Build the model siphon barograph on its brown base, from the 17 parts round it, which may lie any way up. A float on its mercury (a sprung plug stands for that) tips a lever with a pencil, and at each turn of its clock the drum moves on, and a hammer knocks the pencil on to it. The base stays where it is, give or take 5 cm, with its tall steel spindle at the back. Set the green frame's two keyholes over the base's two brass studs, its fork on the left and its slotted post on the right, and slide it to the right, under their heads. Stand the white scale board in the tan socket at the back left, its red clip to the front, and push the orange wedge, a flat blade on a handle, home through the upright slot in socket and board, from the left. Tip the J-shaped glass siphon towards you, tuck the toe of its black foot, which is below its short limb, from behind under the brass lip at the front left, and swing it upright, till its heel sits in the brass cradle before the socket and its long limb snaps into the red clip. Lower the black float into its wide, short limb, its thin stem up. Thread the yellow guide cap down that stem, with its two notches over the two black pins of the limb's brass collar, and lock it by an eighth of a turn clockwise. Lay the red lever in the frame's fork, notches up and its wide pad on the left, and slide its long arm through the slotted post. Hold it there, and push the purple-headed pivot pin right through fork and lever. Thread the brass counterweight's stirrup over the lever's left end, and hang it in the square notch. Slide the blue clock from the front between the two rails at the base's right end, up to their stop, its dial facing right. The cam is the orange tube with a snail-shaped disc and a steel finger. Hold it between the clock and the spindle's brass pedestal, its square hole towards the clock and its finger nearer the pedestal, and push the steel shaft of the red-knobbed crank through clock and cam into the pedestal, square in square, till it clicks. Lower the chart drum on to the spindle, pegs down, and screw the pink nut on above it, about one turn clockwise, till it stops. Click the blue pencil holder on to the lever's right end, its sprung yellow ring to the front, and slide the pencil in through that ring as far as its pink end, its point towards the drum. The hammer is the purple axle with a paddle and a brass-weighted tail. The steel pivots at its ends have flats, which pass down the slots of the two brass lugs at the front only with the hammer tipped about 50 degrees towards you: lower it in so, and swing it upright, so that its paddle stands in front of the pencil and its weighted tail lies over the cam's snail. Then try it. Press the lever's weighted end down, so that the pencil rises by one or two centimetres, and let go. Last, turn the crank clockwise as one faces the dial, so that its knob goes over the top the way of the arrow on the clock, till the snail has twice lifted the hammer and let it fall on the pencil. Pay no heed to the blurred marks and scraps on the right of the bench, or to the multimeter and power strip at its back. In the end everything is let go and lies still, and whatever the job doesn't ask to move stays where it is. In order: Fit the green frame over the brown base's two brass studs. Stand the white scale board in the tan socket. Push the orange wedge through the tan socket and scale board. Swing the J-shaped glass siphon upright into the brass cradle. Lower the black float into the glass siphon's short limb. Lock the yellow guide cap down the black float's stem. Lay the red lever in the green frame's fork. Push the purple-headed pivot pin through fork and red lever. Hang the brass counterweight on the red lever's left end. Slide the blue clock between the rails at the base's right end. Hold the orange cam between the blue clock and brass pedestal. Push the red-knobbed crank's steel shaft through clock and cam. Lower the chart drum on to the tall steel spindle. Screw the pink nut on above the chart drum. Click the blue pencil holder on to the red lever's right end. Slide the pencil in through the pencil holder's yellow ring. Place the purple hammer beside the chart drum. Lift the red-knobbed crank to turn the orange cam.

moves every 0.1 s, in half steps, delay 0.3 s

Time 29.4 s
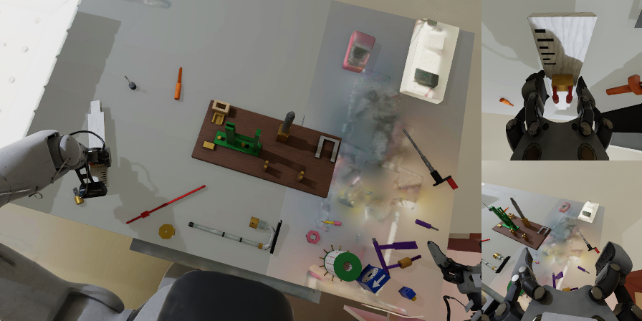C578 R616677248488526596599498513121e587720152 L390747303502599515402505483055e387621247

L555462527500474473490
L553464525500474471490
L551464526500474471490
L549466526500476471490
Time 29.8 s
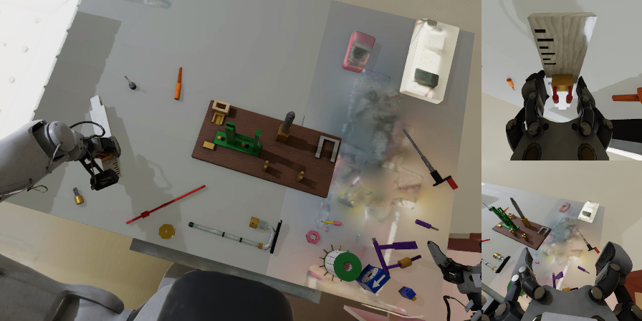C578 R616677248488526596599498513121e587720152 L401740307518597516410523464055e383621243

L550466524500476471490
L548466522498474472490e486508491
L548466524500474471490e486508491
L546468525500474473490
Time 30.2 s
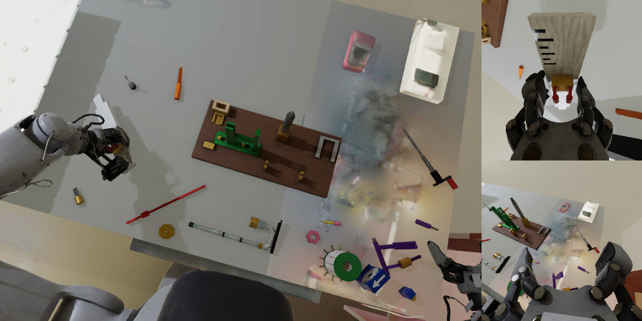C578 R616677248488526596599498513121e587720152 L410733311534592519425539447055e379623240

L547470520500474473490
L549468518500474471490
L549468518498476472490
L547468520498476472490
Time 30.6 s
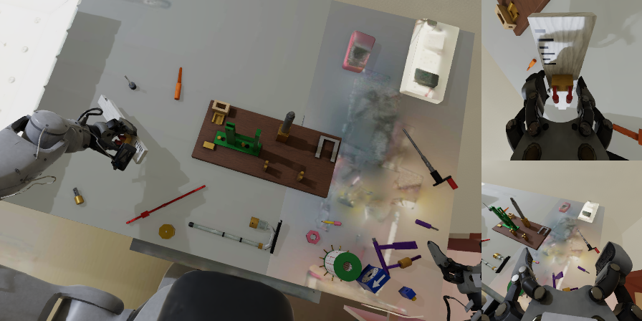C578 R616677248488526596599498513121e587720152 L419728316547585526446551433055e376625238

L547468520500474471490
L547470516500474471490
L549468516500476471490
L549468518500476471490
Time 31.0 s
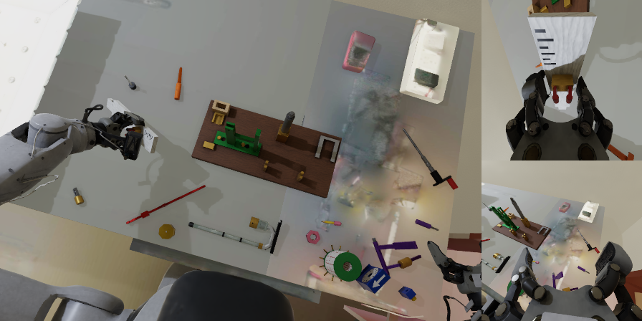C578 R616677248488526596599498513121e587720152 L428722320556575535471558424055e372629236

L547468518500474471490
L547468516498474472490
L549468516498476472490
L549468518500476471490
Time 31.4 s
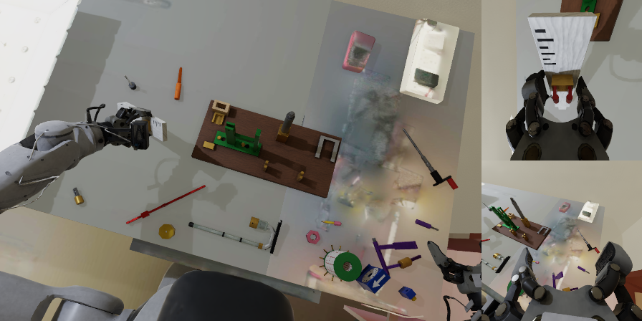C578 R616677248488526596599498513121e587720152 L437717323562563546499560420055e368634234

L549470516500474471490
L548470514498476470490
L550470512498476470490
L548472514498476472490
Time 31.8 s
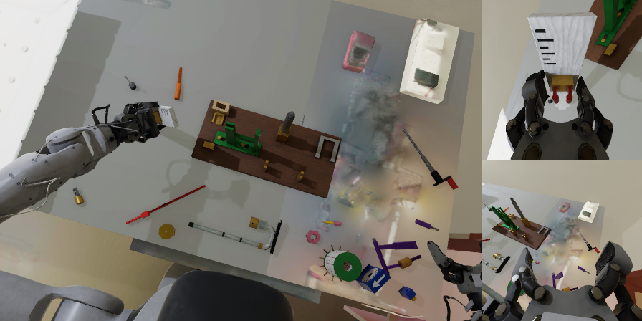C578 R616677248488526596599498513121e587720152 L445711328563551558526556422055e366639234

L550474514498476474490
L550472516498476474490
L555472510496478472490
L556472512498478472490
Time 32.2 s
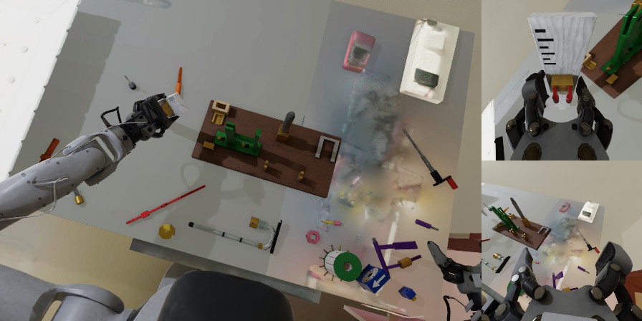C578 R616677248488526596599498513121e587720152 L453706332559539570553547429055e367643238

L556470514498478474490
L558472514498478474490
L561468515498478472490e540518553
L565470517498478472490e544524554
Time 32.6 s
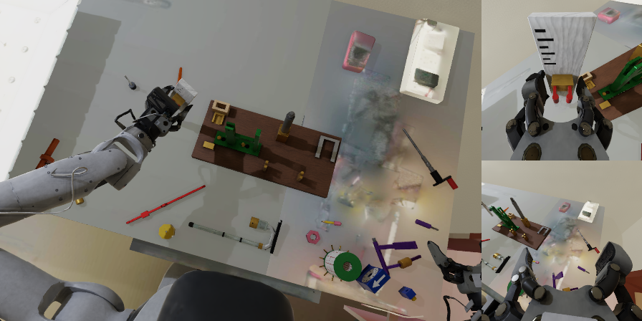C578 R616677248488526596599498513121e587720152 L462700336551529581574533441055e373642246

L562468519498476472490
L543480509499488484490
L539482510501492487490
L534480517501486485490
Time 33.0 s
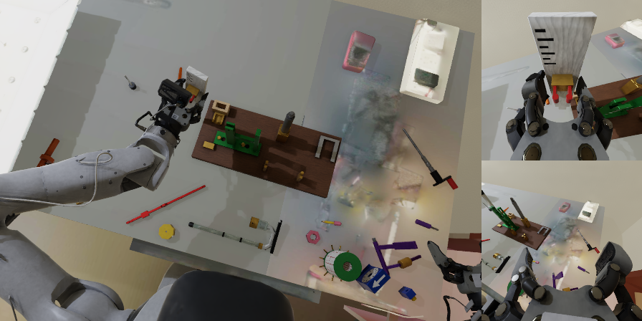C578 R616677248488526596599498513121e587720152 L472695340540522589589516456055e381645256

L540478514501488484490
L531482510499492488490
L521496510501496494490
L515504511501498496490e523496511
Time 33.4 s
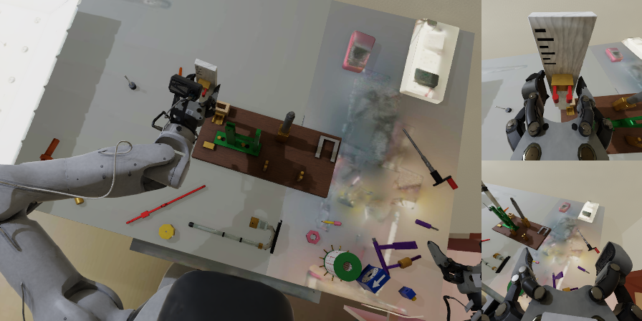C578 R616677248488526596599498513121e587720152 L479692343533519592594506465055e388648263

L508508510e521490510
L508502508502498500490
L506500509
L508502507
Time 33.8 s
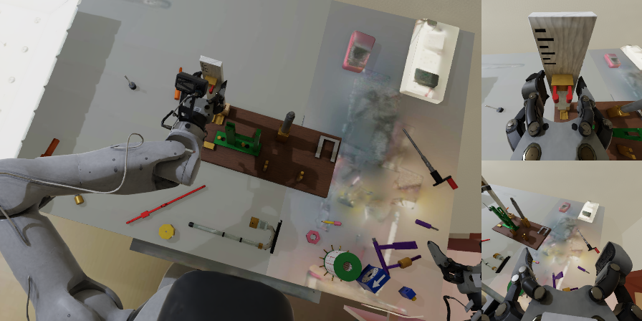C578 R616677248488526596599498513121e587720152 L483692345531518593595501469055e393650266

L508502507502498498490
L508502507e520488506
L507498505e517478504
L503494503
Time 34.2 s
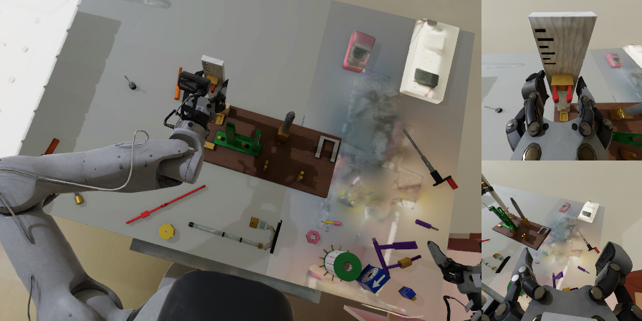C578 R616677248488526596599498513121e587720152 L484694346529518594595501470055e395650267

L502494502
L502494502
L502494502
L502494502
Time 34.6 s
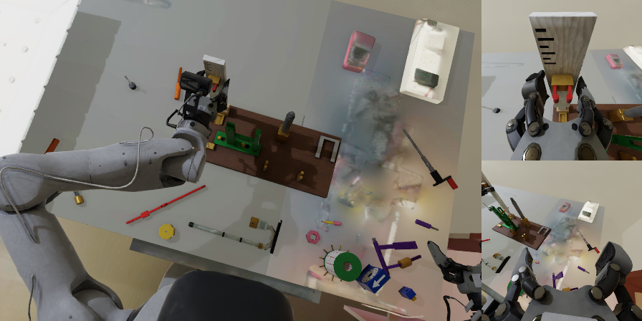C578 R616677248488526596599498513121e587720152 L484695347529518594596501470055e397648268

L502494500
L500496500
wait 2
L500494500501500496490
L500492500
L500502500
L502508498
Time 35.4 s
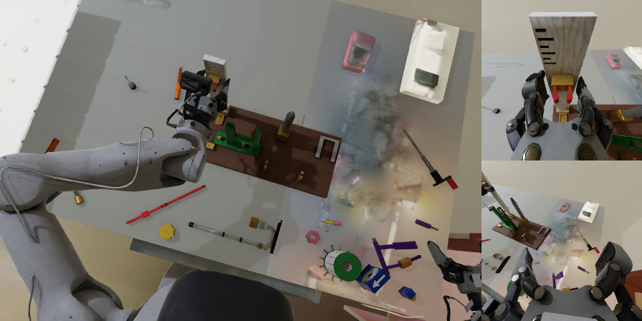C578 R616677248488526596599498513121e587720152 L485694347529517594595500470055e398648268

L502508498e511484502
L502504500e515478501
L502502502
L500504500
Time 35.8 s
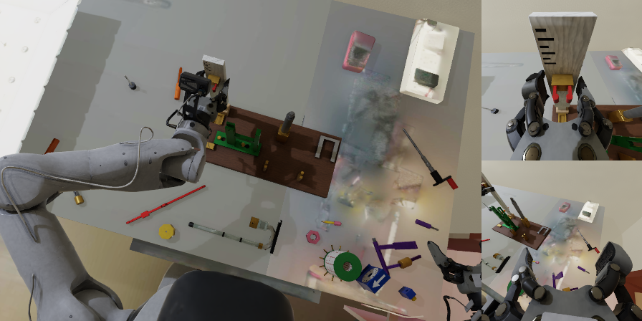C578 R616677248488526596599498513121e587720152 L484695347529517594596499470055e397649268

L500506498
L498508498e513484501
L498508500e515478501
L500504500
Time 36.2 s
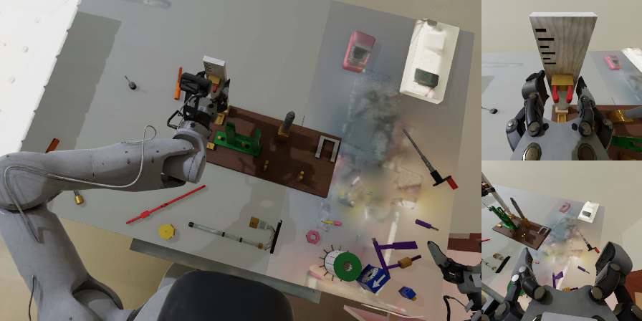C578 R616677248488526596599498513121e587720152 L485696347529516594596499470055e399646269

L500504502
hold
Le508492500
Le506492501
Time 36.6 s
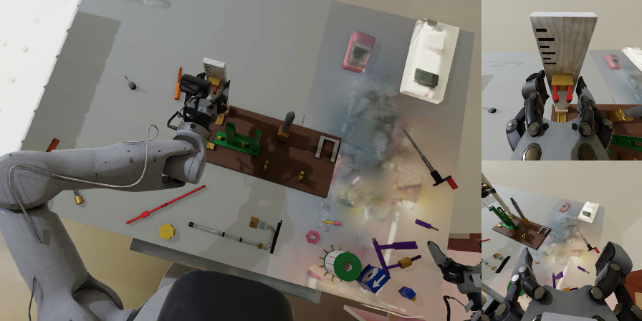C578 R616677248488526596599498513121e587720152 L485697347530517594595499470055e401644269

hold
hold
hold
L500508500
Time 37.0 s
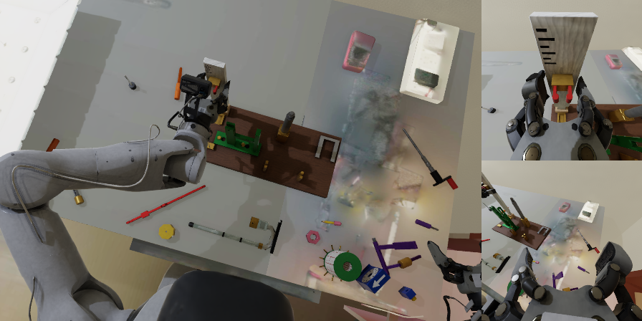C578 R616677248488526596599498513121e587720152 L485698347530517594595499470055e402643269

L500518500
L500524500
L498524500
L498518500e517492504
L500516500e519488504
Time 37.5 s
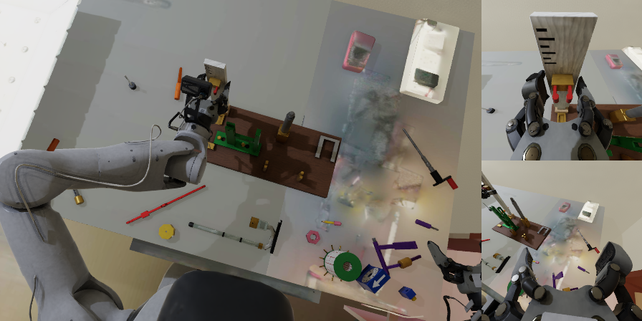C578 R616677248488526596599498513121e587720152 L485699347530516594595499470055e403644269

L500512500
L498512500
L498512500
L498512500e515492503
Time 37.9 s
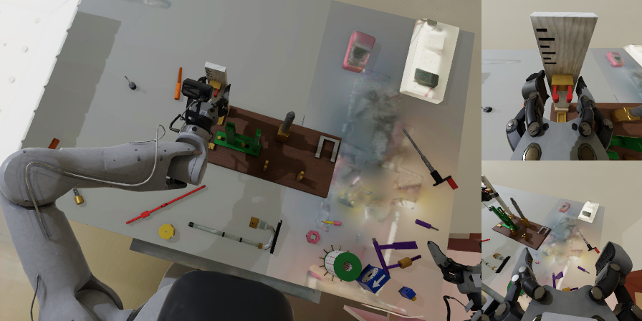C578 R616677248488526596599498513121e587720152 L485703347530516594595499470054e405644270

L498510500e517488502
L498508500
L498508500
L498506500
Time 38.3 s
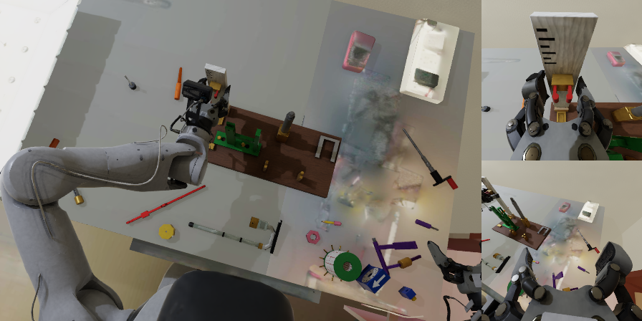C578 R616677248488526596599498513121e587720152 L485705347530516594595498470054e407644271

L498504500
L498504500
L498504500
hold
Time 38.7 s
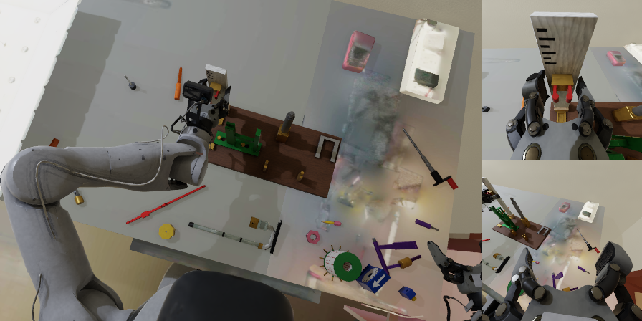C578 R616677248488526596599498513121e587720152 L485705347530516594595499470054e408643271

hold
hold
hold
L498502500500500500514
L498500500500500500510
L498500500500500500508
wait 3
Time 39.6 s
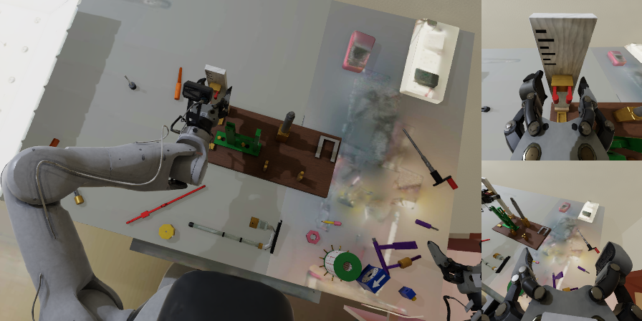C578 R616677248488526596599498513121e587720152 L485705347530516594595499470063e408643271

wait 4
L494496473
L485492448
L466512458486498501487
L450532478472494504487
L443538500469492507492
L449538511466492505500e491458479
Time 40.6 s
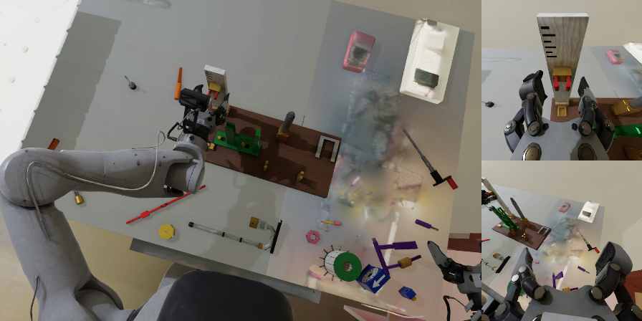C578 R616677248488526596599498513121e587720152 L482705341530518594595499470061e404642269

L451536519467492507500e501460484
L454530522469492509500
L458530522469492507500
L458532522469492507500
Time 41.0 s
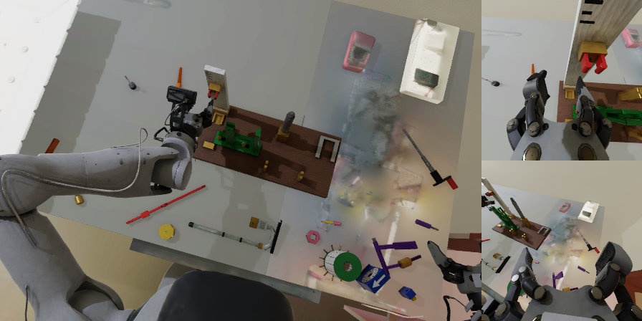C578 R616677248488526596599498513121e587720152 L472715340524542587597496476051e400636265

L458532523469492507500
L458534523469492507500
L456534524469492509500
L456536524467492509500
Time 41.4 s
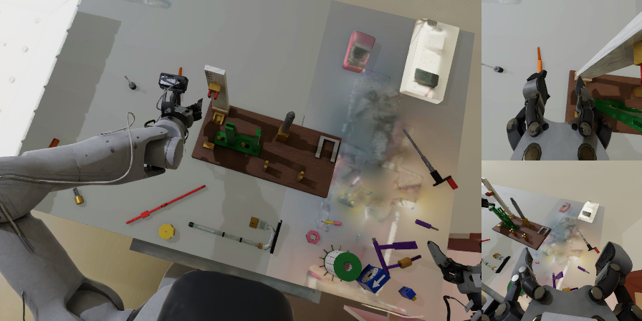C578 R616677248488526596599498513121e587720152 L463723343517564575598495482051e400632264

L458536525471492506500
L462534523475492506500e516522517
L467532517479494505500e514524515
L485526518488496503500
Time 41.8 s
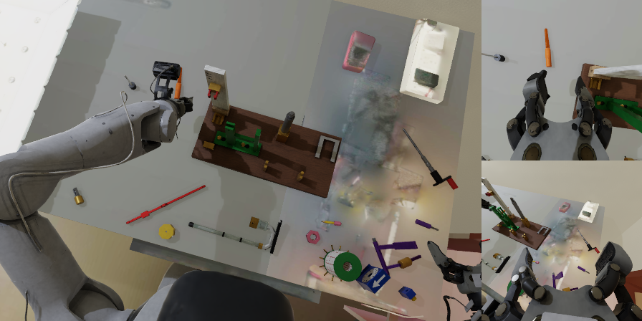C578 R616677248488526596599498513121e587720152 L454731347510581558599497487051e404631265

L493522514495498503500
L496522509494500501500
L496516509
L495514507496498501500
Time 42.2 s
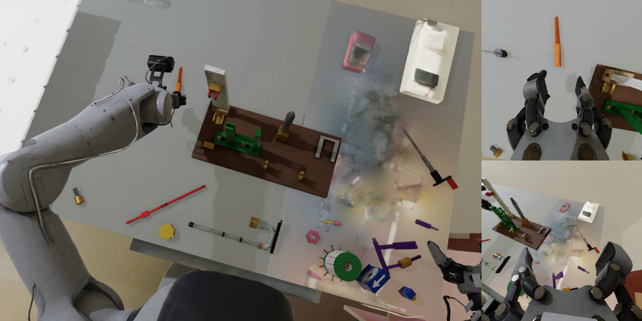C578 R616677248488526596599498513121e587720152 L449737350505588547600499492051e407635268

L497512505
L499510504496500501500
L499510504
L497512505498500500500
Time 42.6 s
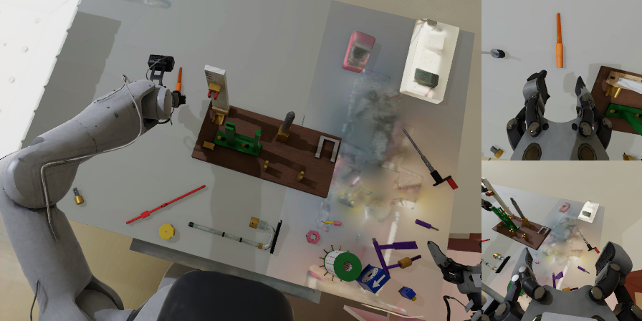C578 R616677248488526596599498513121e587720152 L447740352505589545600499492051e409637269

L498510502
L500504502
hold
hold
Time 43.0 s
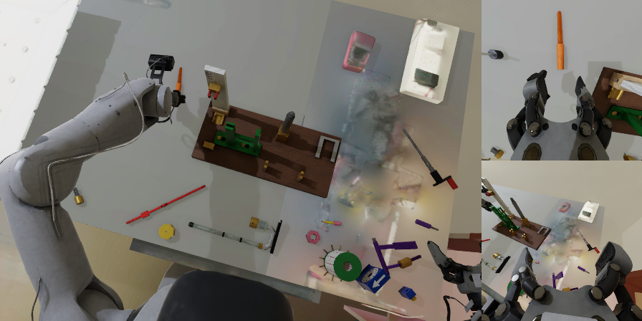C578 R616677248488526596599498513121e587720152 L447742353504590543600499492051e410639270

hold
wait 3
L500522508498498502485
L499538515497498503485
L501542514497500503491
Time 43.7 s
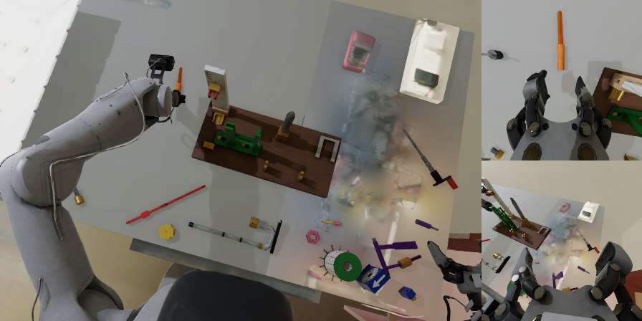C578 R616677248488526596599498513121e587720152 L447742353504590543600499492051e411639271

L500524510
L502520508
L502518510
L504520507
